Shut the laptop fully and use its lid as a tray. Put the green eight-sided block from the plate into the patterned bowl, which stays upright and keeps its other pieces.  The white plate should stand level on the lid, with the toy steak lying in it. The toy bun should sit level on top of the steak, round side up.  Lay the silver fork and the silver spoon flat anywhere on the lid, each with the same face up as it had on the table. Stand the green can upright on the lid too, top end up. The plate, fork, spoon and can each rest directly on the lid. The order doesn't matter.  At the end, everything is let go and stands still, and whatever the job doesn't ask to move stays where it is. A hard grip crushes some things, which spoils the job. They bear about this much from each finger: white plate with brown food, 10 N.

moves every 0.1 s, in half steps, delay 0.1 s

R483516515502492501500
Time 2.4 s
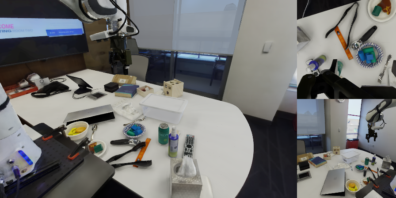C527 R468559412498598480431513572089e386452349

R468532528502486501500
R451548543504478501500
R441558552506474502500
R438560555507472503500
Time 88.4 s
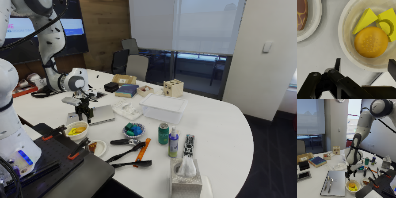C527 R394648443495597478411506546079e387482407

R540484408491460507500
R542484409491458507500
R540484413491460507500
R541484411493460508500
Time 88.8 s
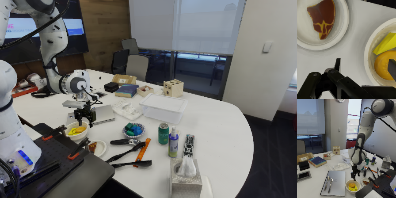C527 R400648430497596472404505529079e391480405

R544484410493458508500
R539486416493460508500
R536490424493460508500
R529496436493460508500
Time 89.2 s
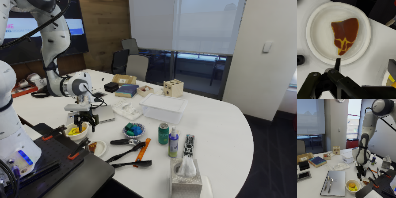C527 R408648417500594466401503511079e393479403

R521498450495466507500
R515506461498474506500
R510512469500482504500
R508518475503488503500
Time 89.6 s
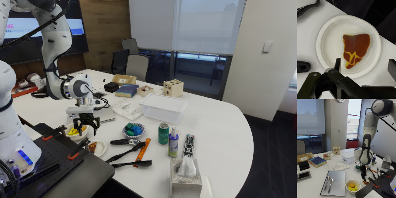C527 R412648409502592462400501497079e394479403

R507522481503490503500
R506524485506490502500
R503518493506490502500
R501520496506492502500
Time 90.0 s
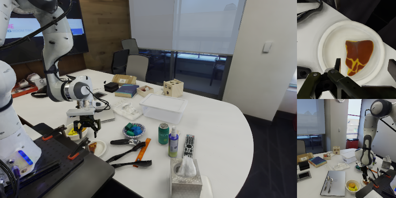C527 R413650406503592460400501495079e395480404

R498522499506492502500
R499524502507492503500
R499524502507492503500
R501520503506492502500
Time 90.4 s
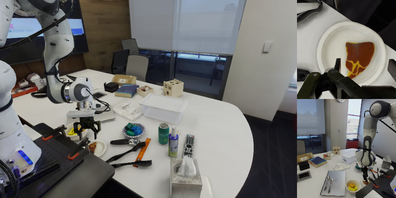C527 R413651405503592460400501495079e395481405

R500514504506494502500
R502512507506494502500
R503510510506494502500
R503510510506494502500
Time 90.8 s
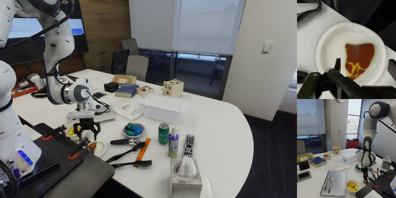C527 R413652404503592460400501495079e396482406

R502508507506494502500
R500506504
R501504503
hold
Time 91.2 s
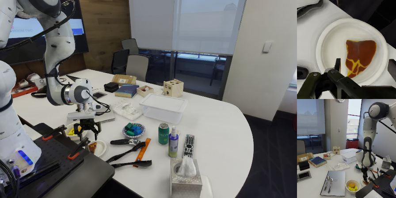C527 R413654405503593463400500492079e396483407

hold
hold
hold
hold
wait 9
